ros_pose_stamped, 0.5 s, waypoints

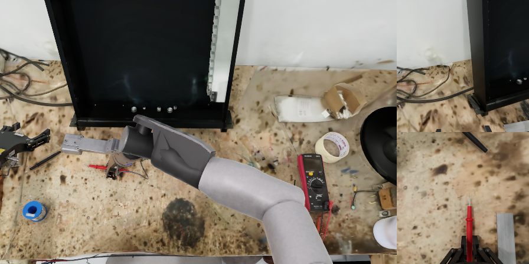R 412 161 9, 6 40 -91, 99 -15 0, 9. L 464 330 152, 77 -21 -60, -26 -97 0, 70. Camera 137 -17 860, 42 -9 -90, -3 -100 9
right_pose: {position: {x: 0.4122, y: 0.1610, z: 0.0095}, orientation: {x: -0.743, y: -0.637, z: -0.157, w: 0.134}}
right_gripper: {position: 0.0087}
left_pose: {position: {x: 0.4637, y: 0.3300, z: 0.1516}, orientation: {x: 0.887, y: -0.117, z: 0.442, w: 0.058}}
left_gripper: {position: 0.0704}

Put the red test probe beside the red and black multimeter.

right_pose: {position: {x: 0.4156, y: 0.0946, z: 0.0540}, orientation: {x: -0.729, y: -0.652, z: -0.158, w: 0.137}}
right_gripper: {position: 0.0000}
